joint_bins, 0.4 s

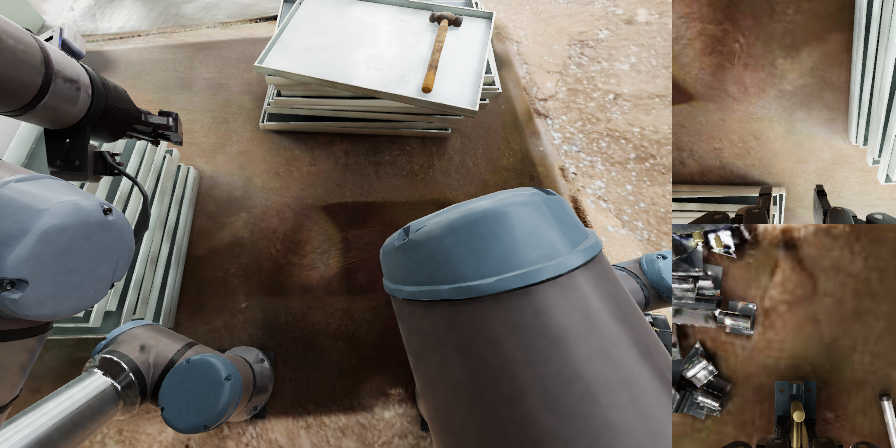R joints 16 -106 149 -133 -90 -67, 201 -459 36, 0 1 -100, 11 99 1, 11. L joints 72 -126 113 -102 -80 -16, 375 306 401, 45 3 -89, -2 100 3, 31. Camera 75 0 750, 41 5 -91, 6 -100 -3

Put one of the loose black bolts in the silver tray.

193 128 90 165 128 196 0 128 128 128 128 128 128 92
